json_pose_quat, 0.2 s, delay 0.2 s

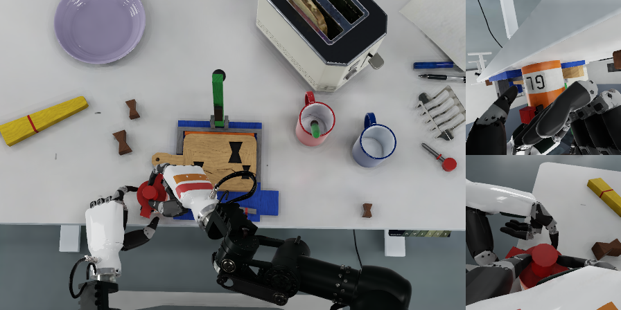R 354 127 87, -6 84 -53, 99 12 8, 26, tips -50 108 195, -57 156 213, -54 106 159, -75 108 152, -95 111 146. L 338 145 36, 59 -72 -37, 80 57 18, 64, tips 33 96 188, 36 189 197, 42 129 142, 58 138 132, 77 145 123. Camera 166 -37 1260, 22 1 -97, 3 -100 0
{"right": {"position": [0.354, 0.127, 0.087], "rotation": [0.338, -0.565, -0.669, -0.346], "gripper": 0.026, "thumb": [-0.050, 0.108, 0.195], "index": [-0.057, 0.156, 0.213], "middle": [-0.054, 0.106, 0.159], "ring": [-0.075, 0.108, 0.152], "little": [-0.095, 0.111, 0.146]}, "left": {"position": [0.338, 0.145, 0.036], "rotation": [0.526, 0.426, 0.711, -0.189], "gripper": 0.064, "thumb": [0.033, 0.096, 0.188], "index": [0.036, 0.189, 0.197], "middle": [0.042, 0.129, 0.142], "ring": [0.058, 0.138, 0.132], "little": [0.077, 0.145, 0.123]}}

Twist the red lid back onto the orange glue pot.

{"right": {"position": [0.355, 0.118, 0.102], "rotation": [0.339, -0.567, -0.668, -0.342], "gripper": 0.000, "index": [-0.057, 0.155, 0.213]}, "left": {"position": [0.323, 0.166, 0.051], "rotation": [0.525, 0.425, 0.713, -0.187], "gripper": 0.070, "thumb": [0.033, 0.096, 0.189], "index": [0.036, 0.188, 0.197]}}
